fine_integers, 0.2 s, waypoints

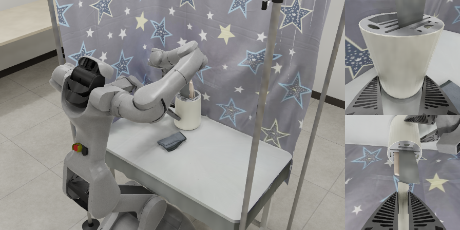R 695 118 374, 82 10 -56, -12 99 0, 25. L 693 175 81, 55 -56 -62, -71 -70 0, 112. Camera -765 -996 1345, 63 53 -56, 64 -77 0
69459,11764,37415,-1248,21621,728,2458,69257,17500,8087,23618,-9857,11427,11226

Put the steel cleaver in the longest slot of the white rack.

69307,11771,33804,-1423,21618,593,1344,69264,17511,8089,23616,-9843,11440,10895
